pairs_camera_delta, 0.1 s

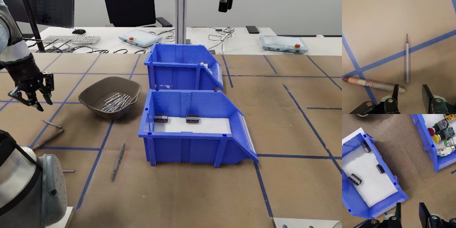R 139 -277 495, 2 74 67, 55 -57 61, 28. L -425 -31 652, 2 74 67, 42 -61 67, 34. Camera 508, -2 -74 -67

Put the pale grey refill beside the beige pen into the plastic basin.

R: position x=+0 y=+0 z=+0 rotation rx=+0.0 ry=+0.1 rz=+0.1 grip=+1 | L: position x=-6 y=+13 z=+16 rotation rx=-0.2 ry=+0.0 rz=-0.1 grip=+1
